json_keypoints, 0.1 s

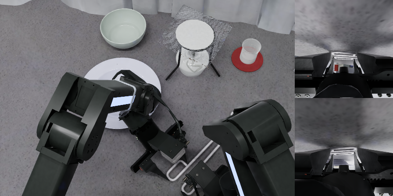R 246 -77 11, 53 53 -66, -71 70 0, 62. L 291 -32 11, -52 -54 -66, 72 -70 0, 64. Camera 3 -3 877, 49 4 -87, 0 -100 -4
{"right": {"points": [182.7, -140.9, 89.9, 275.4, -105.8, 10.8, 217.0, -47.9, 10.8]}, "left": {"points": [354.1, 32.9, 90.2, 321.5, -60.9, 10.8, 261.3, -2.3, 10.8]}}

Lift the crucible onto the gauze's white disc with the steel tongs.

{"right": {"points": [181.8, -141.3, 88.6, 260.1, -92.3, 9.1, 230.2, -62.9, 8.8]}, "left": {"points": [354.7, 32.7, 88.7, 307.9, -46.5, 8.8, 277.2, -16.5, 8.5]}}
